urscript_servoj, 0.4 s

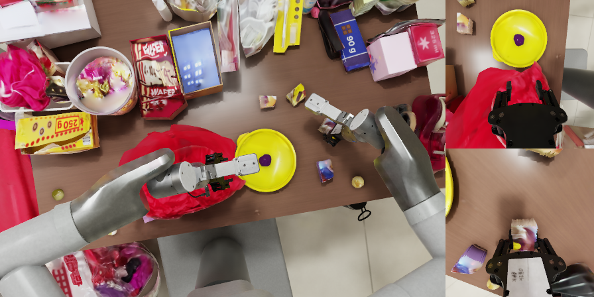R joints 42 70 -60 -90 24 55 48, 387 -398 19, 10 9 -99, 69 -73 0, 34. L joints -85 24 91 -102 -64 61 -25, 340 -77 164, -2 -43 -90, -100 -2 3, 46. Camera 358 -74 1175, 4 -1 -100, -20 -98 0
servoj([0.7325, 1.2198, -1.0409, -1.5741, 0.4146, 0.9644, 0.8419]) # right
rq_move(133) # right
servoj([-1.4771, 0.4219, 1.5913, -1.7821, -1.1251, 1.0643, -0.4410]) # left
rq_move(88) # left

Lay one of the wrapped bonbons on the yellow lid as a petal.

servoj([0.7983, 1.2377, -1.1089, -1.5848, 0.4489, 0.9693, 0.8347]) # right
rq_move(255) # right
servoj([-1.5450, 0.6117, 1.6115, -1.9107, -1.2109, 1.1038, -0.4166]) # left
rq_move(86) # left
